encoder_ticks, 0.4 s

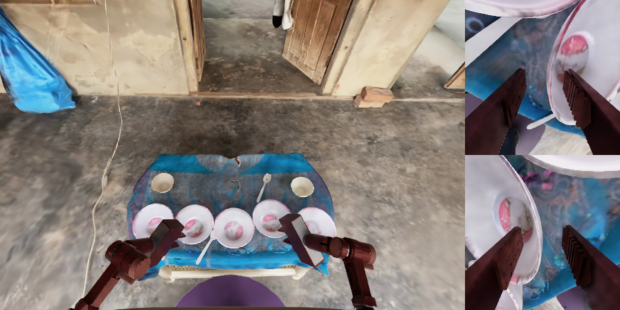R joints 87 -94 -86 -95 14 64 49, 378 -205 45, 39 25 -89, -75 -47 -46, 37. L joints 94 90 -62 -98 -3 61 -74, 360 196 45, 36 -32 -88, 65 -59 48, 36. Base. Camera 105 -1 904, 61 -1 -79, 0 -100 1
3037,973,1072,968,2209,2779,2604,37,3117,3077,1346,938,2017,2748,1210,36,0,0,2048

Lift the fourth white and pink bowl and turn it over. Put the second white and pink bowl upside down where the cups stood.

3038,974,1071,970,2211,2777,2607,0,3115,3077,1346,939,2017,2747,1211,0,0,0,2048
